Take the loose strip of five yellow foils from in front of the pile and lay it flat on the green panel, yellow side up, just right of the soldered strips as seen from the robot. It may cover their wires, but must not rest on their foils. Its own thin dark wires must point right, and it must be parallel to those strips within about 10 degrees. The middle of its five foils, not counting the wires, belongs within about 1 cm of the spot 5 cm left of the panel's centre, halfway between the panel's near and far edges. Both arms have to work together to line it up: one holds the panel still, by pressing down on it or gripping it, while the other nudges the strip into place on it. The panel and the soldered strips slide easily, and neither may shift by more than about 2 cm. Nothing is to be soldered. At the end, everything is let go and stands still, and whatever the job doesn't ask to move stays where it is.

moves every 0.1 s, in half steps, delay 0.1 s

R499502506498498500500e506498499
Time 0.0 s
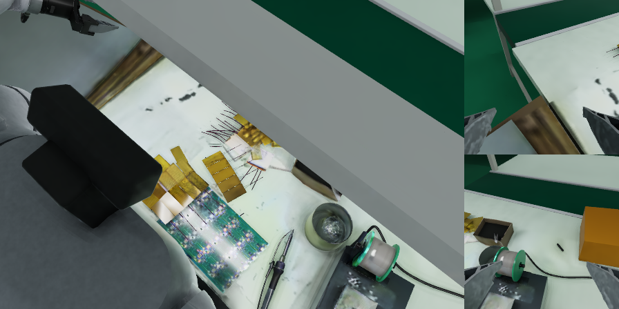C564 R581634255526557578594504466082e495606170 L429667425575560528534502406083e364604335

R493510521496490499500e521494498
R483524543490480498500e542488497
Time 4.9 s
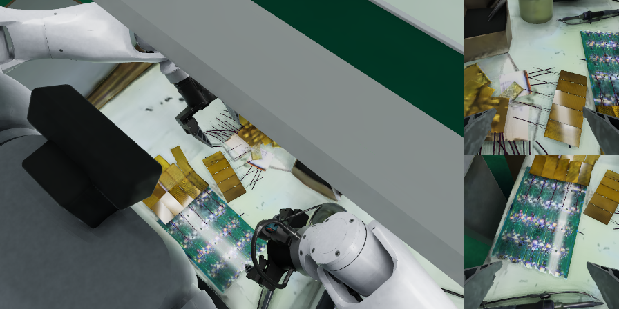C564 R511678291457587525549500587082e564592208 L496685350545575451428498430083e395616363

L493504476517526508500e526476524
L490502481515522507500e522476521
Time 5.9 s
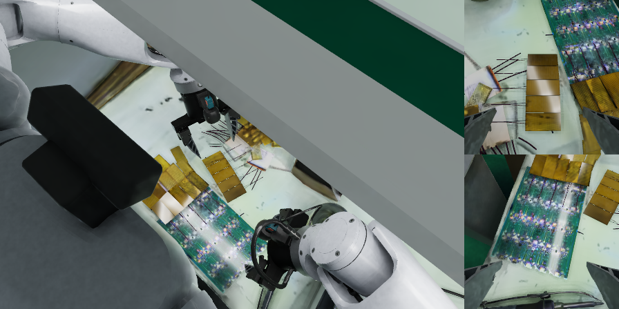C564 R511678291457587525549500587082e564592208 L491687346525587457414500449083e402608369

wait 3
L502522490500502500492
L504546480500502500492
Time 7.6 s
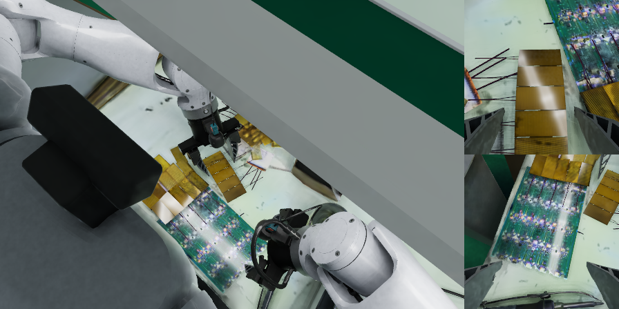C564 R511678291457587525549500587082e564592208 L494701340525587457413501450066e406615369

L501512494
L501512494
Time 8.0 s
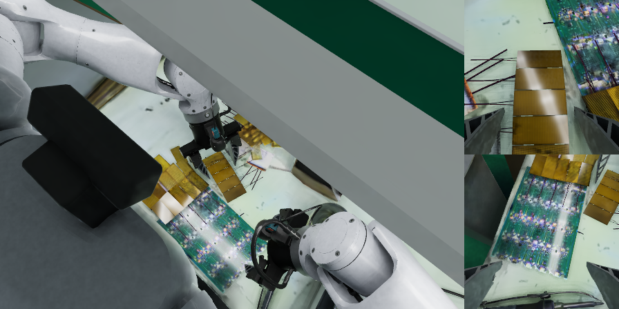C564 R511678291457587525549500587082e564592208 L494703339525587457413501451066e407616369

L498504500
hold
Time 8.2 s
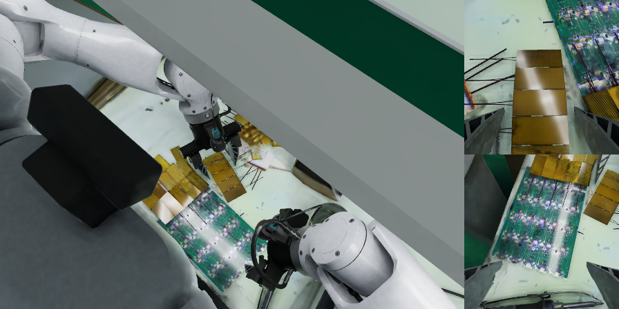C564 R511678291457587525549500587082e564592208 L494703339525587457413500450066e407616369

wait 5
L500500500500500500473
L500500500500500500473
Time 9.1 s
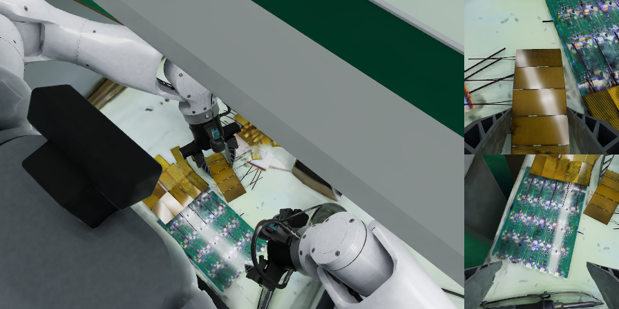C564 R511678291457587525549500587082e564592208 L494703339525587457413500450051e407616369

L500500500500500500490
L500500500500500500490
R498508500500500500484 L498488498500504500490
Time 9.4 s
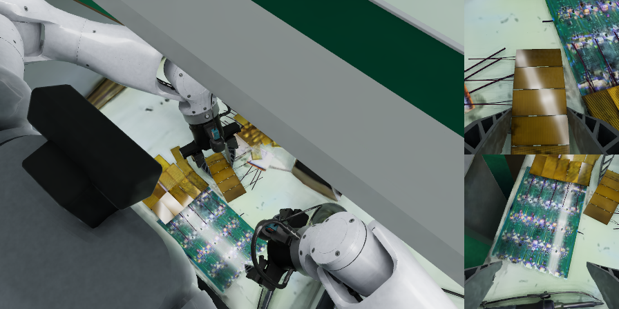C564 R511678291457587525549500587082e564592208 L494703339525587457413500450051e407616369

R494514499500500500484 L498476498500508500490
R493516496500500500491 L500468498500512500490
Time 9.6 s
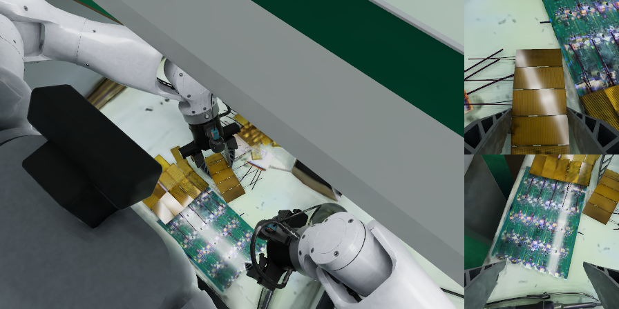C564 R511679291457587525549500587068e564592208 L493702338523587456412499453051e407615369

R495516497 L502466500500512498490
R497512497 L504476501500506498490
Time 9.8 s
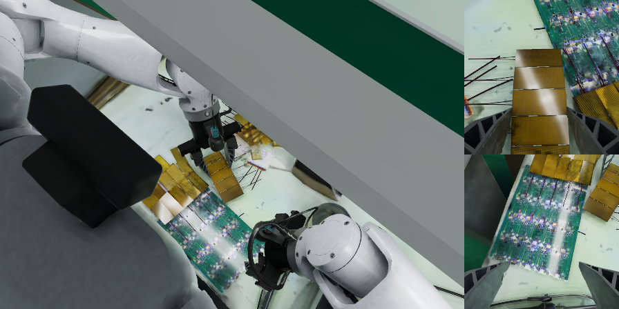C564 R510680291457587525549500587067e565592209 L493700337521587455410499456051e408615369

R495518497500500502483 L500484492500516498490
R492524498500500502483 L496486483500528500490
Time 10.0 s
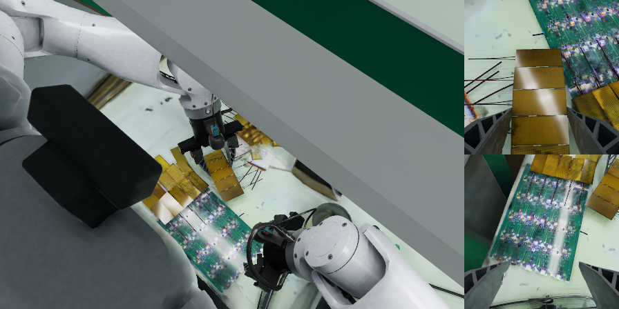C564 R510681291457587525549499587060e565593210 L493698337519586454408500461051e409614370

R493520496498500500491 L501488486500522500490
R491520496500500500484 L501490488502522498490
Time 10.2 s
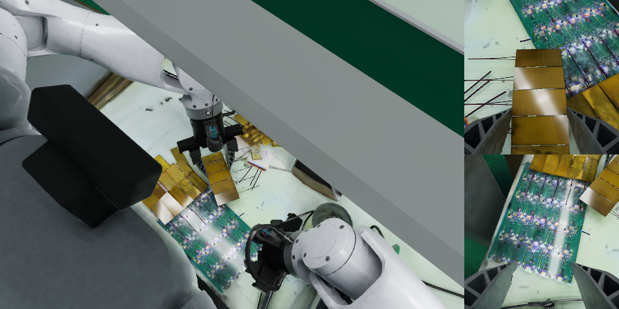C564 R509683290457587525550500587051e565593211 L493696335515586452405499470051e411614370

R491526496500500500484 L496488483502530498490
R493520494498500500491 L499488485500520500490
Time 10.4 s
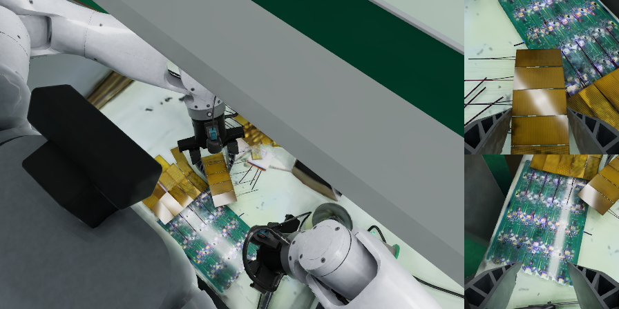C564 R508685290457587525550499587040e566593212 L492696334511587451403500477051e412614371

R493520496500500500484 L499488484500522500490
R493526496500500500485 L494488478500532500490
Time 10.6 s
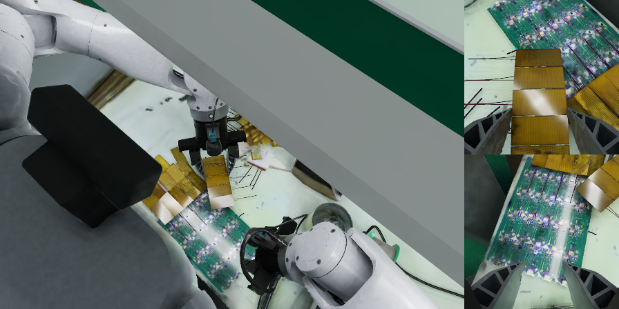C564 R507687290457587526550499587029e566594213 L491695331506587450401499487051e415614371

R489528494498500502480 L495492474500534498490
R489524496500500502487 L495496474500532498490
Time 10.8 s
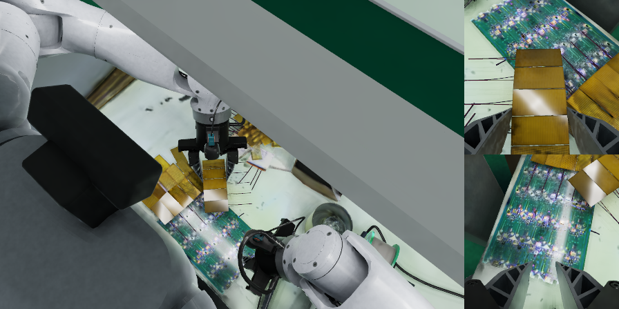C564 R507690290457587525550500587016e567595215 L490694329500587450400500499051e418614372

R493518496500500500493 L496498481500522500490
R495518495 L498498481500522500490
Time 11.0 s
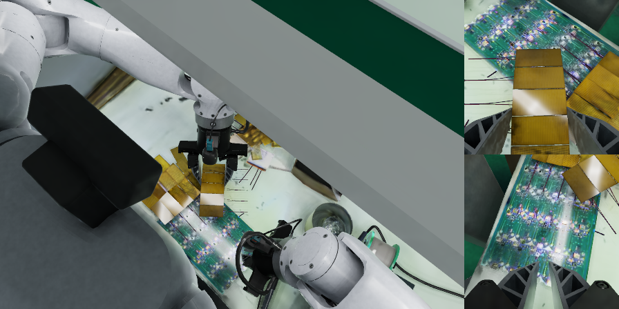C564 R505692290457586525550499587008e567596216 L490694326496587450400500508051e420615372

R495520497 L494500478500528500490
R495516497 L496498479500522498490e531484507
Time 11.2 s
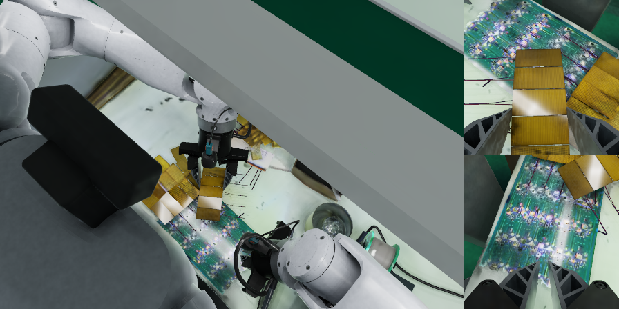C564 R505693290457587526550499587007e567596216 L489694325492586450401499515051e422615372

R493516496 L496498481500522498490e533480509
R495518497 L494496480500528500490
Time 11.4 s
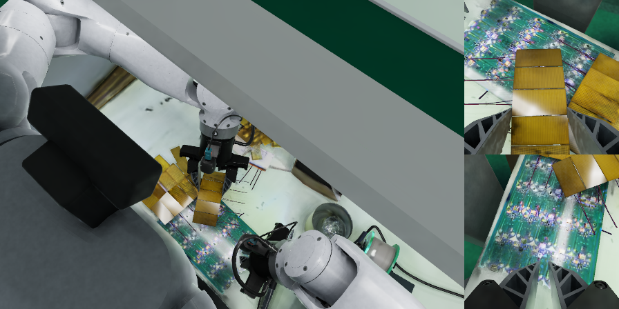C564 R504695289457587525550499587007e568597218 L488694322488587452403500525051e426614373

R495516495 L496498479500524500490
R495514497 L497500483502520500490
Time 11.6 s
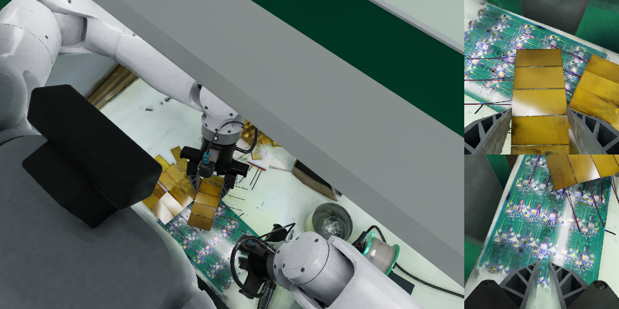C564 R504696289457587525550499587007e568598218 L488694320484586452405500532051e429613373

R495512497 L496500483500520500490e532484503
R497512497 L497498483500522498490e536478506
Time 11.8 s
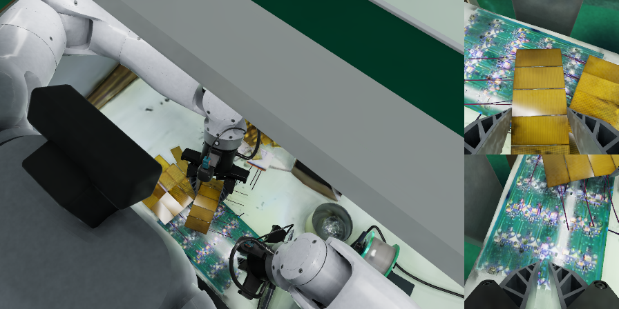C564 R504697289457587525550499587007e568598219 L487694318480586454408500539051e431613373

R498510498 L498498491502516500490
R498510498 L498500491500516500490
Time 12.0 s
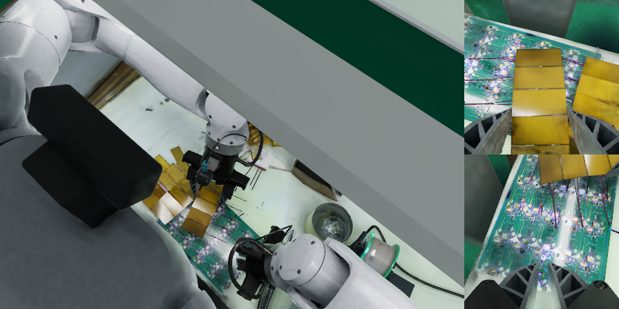C564 R503698289457587525550500587007e568599220 L487695317477587455411500545051e435611373

R496510499 L496504491500518500490
R496510499 L498506491500518500490e535482499
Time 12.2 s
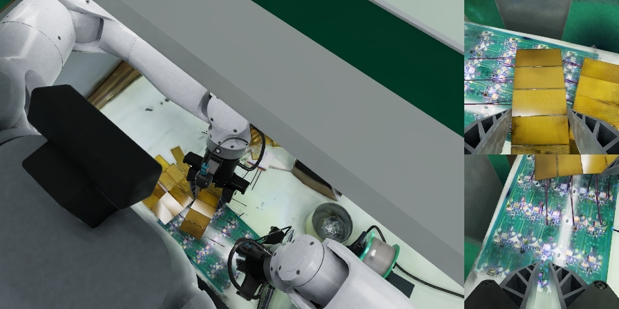C564 R503699289457587525550499587007e568599220 L486695315474586457414500552051e438611373

R497508497 L500506492500518500490e535476501
R498506498 L498504498502516498490
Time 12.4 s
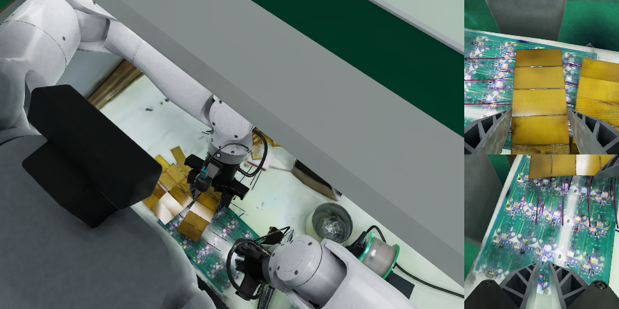C564 R502700289457587525550499587007e568600221 L486696314471586458418500557051e441610373

R498506498 L499504496502514498490
R500506500 L499502494500514500490
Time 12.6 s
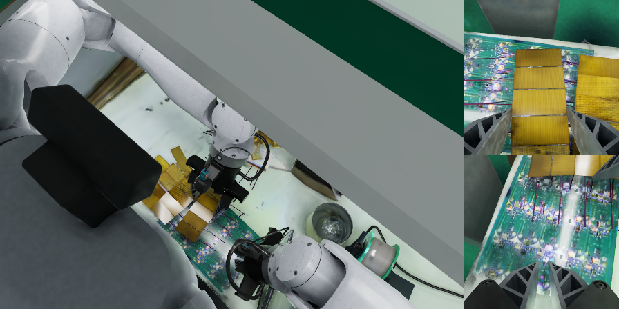C564 R502700289457587525550500587007e569600221 L486697314470587460421500561051e443609372

R500506498 L499502494500512500490e527482498
R500504498 L500504498500510500490e527476500
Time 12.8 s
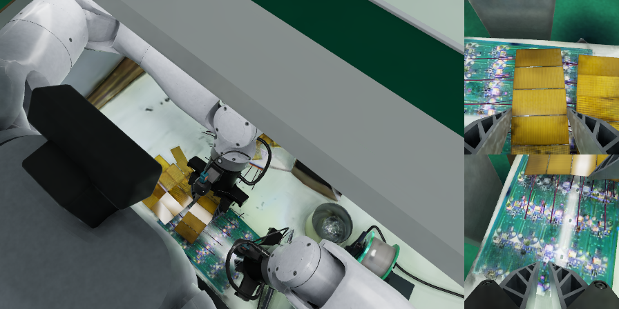C564 R502700289457587525550500587007e569600221 L486697312468586461423500564051e445608372

R500504498 L500502500502510500490
R500504500 L500500500500506500490
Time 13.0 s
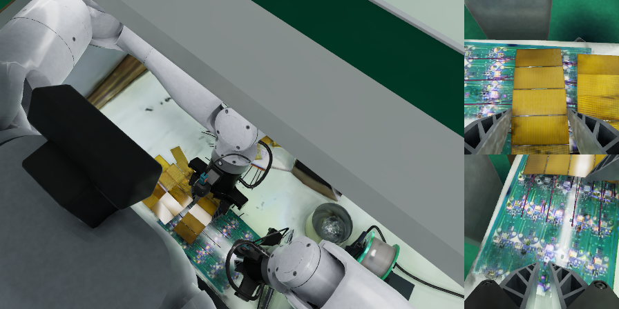C564 R502701288457587525550500587007e569600221 L485697312466587463426500567051e447607372

L498500498500508500490
L500502498502510500490e521486496
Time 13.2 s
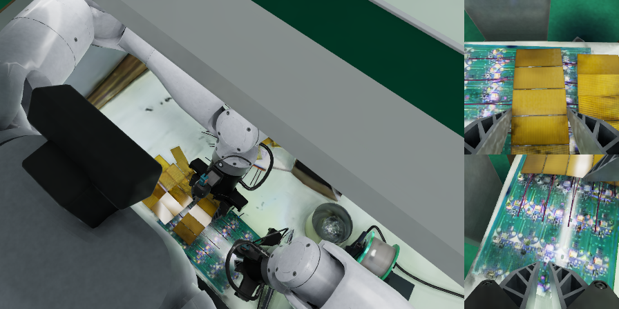C564 R502701288457587525550500587007e569600222 L485697312466586463427500568051e448607372

L501504496500510500490e526484495
L500502498500510500490
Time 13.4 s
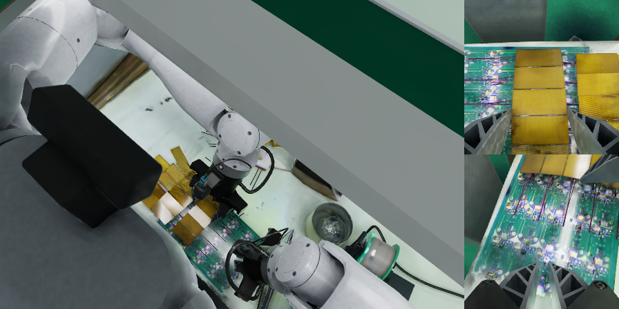C564 R502701288457587525550500587007e569600222 L485698312464586465430500571051e450606371

L498502498500510500490
L498502498500512500490
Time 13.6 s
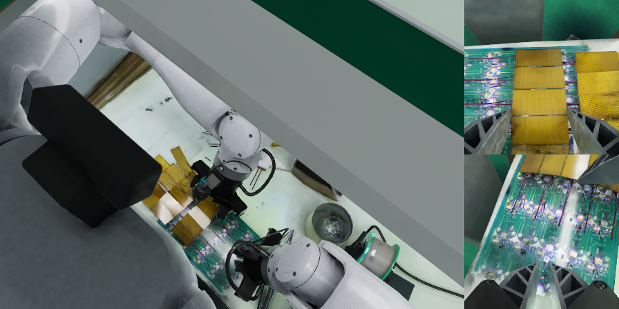C564 R502701288457587525550500587007e569600222 L485698311463586466433500574051e452605371

L498504498502510500490
L500502498502506500490e517486496
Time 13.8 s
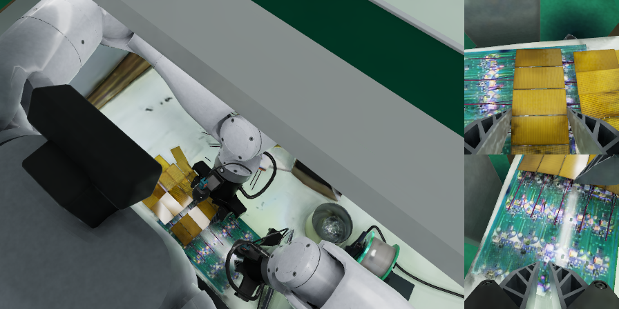C564 R502701288457587525550500587007e569600222 L485699311462587468436500577051e454605370

Le513486499
L501498504
